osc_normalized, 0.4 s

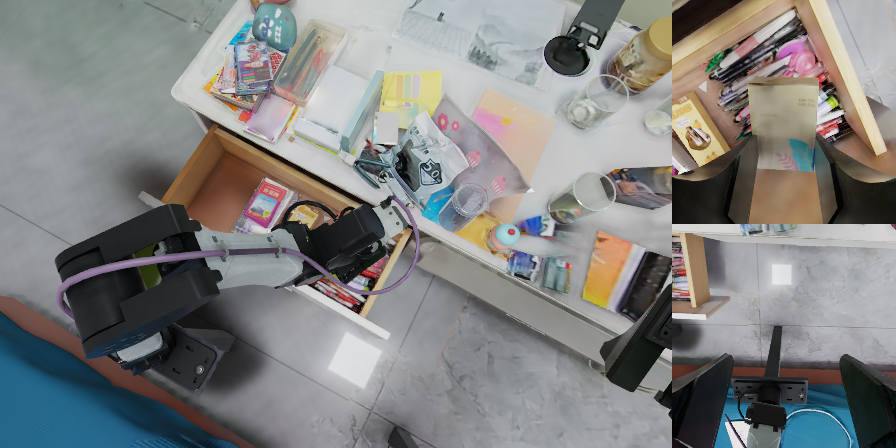R 275 -302 568, 45 2 -89, 2 -100 -1, 87. L 299 45 217, 44 -27 -86, -50 -87 2, 44. Camera 153 -3 1028, 22 12 -97, 47 -88 0

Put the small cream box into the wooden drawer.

[0.000, 0.000, 0.000, 0.000, 0.000, 0.000, -1.00, 0.002, -0.001, -0.302, -0.005, -0.006, 0.000, 0.23]
